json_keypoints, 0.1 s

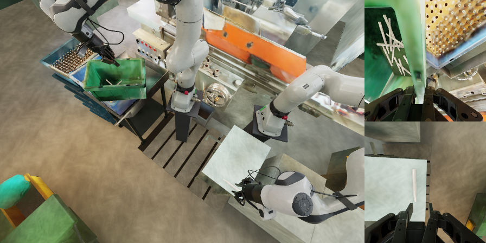R -532 -127 47, 5 27 -96, -95 32 4, 40. L -84 704 273, 12 -48 -87, 91 41 -10, 17. Camera -628 170 897, 42 10 -90, 28 -96 3
{"right": {"points": [-538.5, -159.4, 162.8, -503.9, -136.8, 46.3, -560.3, -117.9, 48.4]}, "left": {"points": [-98.0, 761.4, 376.8, -67.5, 711.0, 270.6, -100.7, 696.1, 274.5]}}

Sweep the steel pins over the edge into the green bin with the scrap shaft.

{"right": {"points": [-523.7, -166.9, 191.9, -484.4, -147.4, 76.3, -541.0, -127.3, 76.0]}, "left": {"points": [9.6, 793.3, 400.6, 16.7, 733.0, 296.6, -2.7, 728.9, 299.6]}}
